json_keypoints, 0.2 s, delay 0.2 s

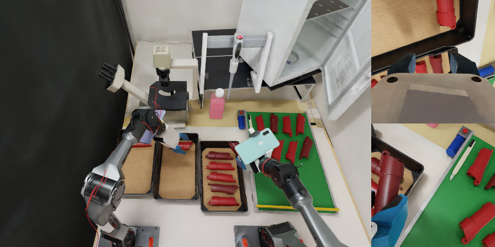R 289 -205 131, 61 16 -77, 45 -88 17, 32. L 345 51 142, 18 -39 -90, 94 -22 28, 46. Camera -117 25 1007, 56 2 -83, 1 -100 -2
{"right": {"points": [215.3, -224.2, 223.9, 277.2, -181.7, 126.7, 300.5, -227.7, 135.5]}, "left": {"points": [324.2, 98.0, 251.0, 376.2, 44.2, 151.5, 314.3, 58.5, 133.3]}}

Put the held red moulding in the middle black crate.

{"right": {"points": [194.5, -187.6, 232.1, 250.9, -143.6, 133.1, 280.1, -176.9, 145.5]}, "left": {"points": [286.0, 69.1, 267.1, 341.2, 7.2, 173.2, 278.6, 32.4, 147.6]}}
